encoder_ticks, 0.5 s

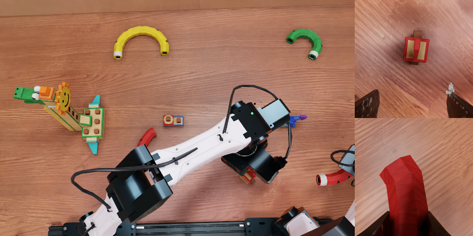R joints -53 67 36 -31 -6 -16, 177 -453 99, 37 -31 -88, -59 -81 4, 29. L joints -61 123 106 -69 13 72, 180 -147 115, -16 -18 -97, -73 68 -1, 59. Camera 19 24 908, 34 1 -94, -2 -100 -1
1449,2809,2456,1691,1977,1865,29,1358,3448,3257,1267,2200,2866,59

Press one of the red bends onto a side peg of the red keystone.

1452,2811,2461,1694,1951,1869,0,1341,3499,3242,1302,2217,2912,59
